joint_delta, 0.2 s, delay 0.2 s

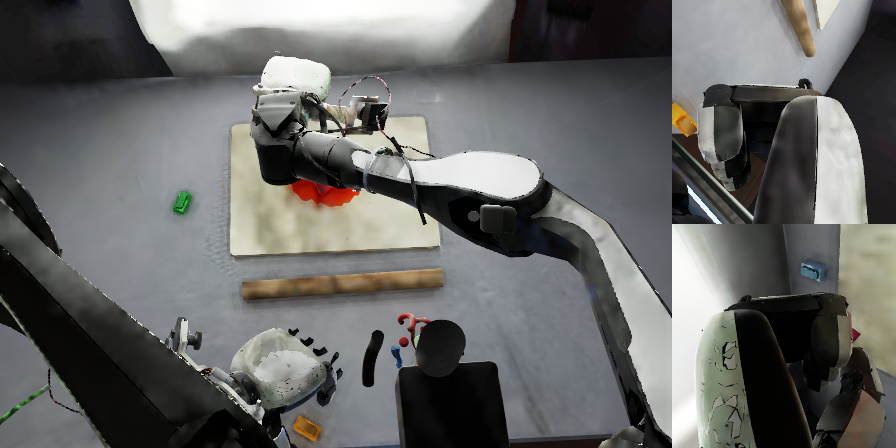R joints -18 -131 118 104 59 -135, 551 148 56, 28 66 -69, -92 40 1, 14, tips 44 89 66, 44 50 72, 27 74 5, 42 71 -8, 54 69 -23. L joints 93 -56 20 -6 -68 90, 111 114 54, -23 -21 -95, 82 -56 -7, 60, tips 0 -112 82, -1 -27 83, 20 -69 19, 39 -66 14, 58 -65 9. Camera -102 93 1013, 45 -3 -89, -7 -100 0

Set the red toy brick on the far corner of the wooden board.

R486451573483450511486t500501500i500500500 L500500500500500500506t500500500i500499500
